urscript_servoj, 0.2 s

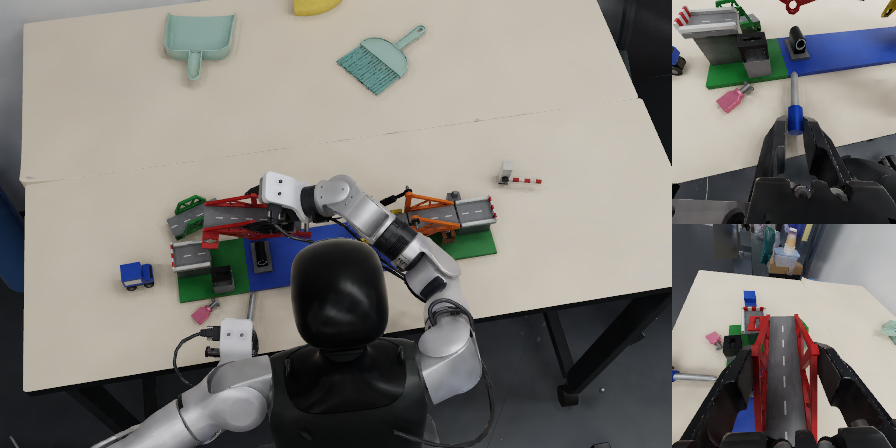R joints -72 -16 35 17 21 33 43, 341 122 139, 19 88 -43, 98 -12 19, 52. L joints 26 68 -34 -49 -39 -3 43, 173 144 29, 84 -14 -53, -16 -99 0, 16. Camera -355 48 1332, 48 -5 -87, -10 -100 0
servoj([-1.2619, -0.2800, 0.6067, 0.2997, 0.3673, 0.5756, 0.7563]) # right
rq_move(98) # right
servoj([0.4623, 1.1854, -0.5959, -0.8524, -0.6861, -0.0576, 0.7512]) # left
rq_move(208) # left

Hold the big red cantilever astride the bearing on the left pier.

servoj([-1.2857, -0.3126, 0.6539, 0.2572, 0.3916, 0.6196, 0.8926]) # right
rq_move(141) # right
rq_move(249) # left
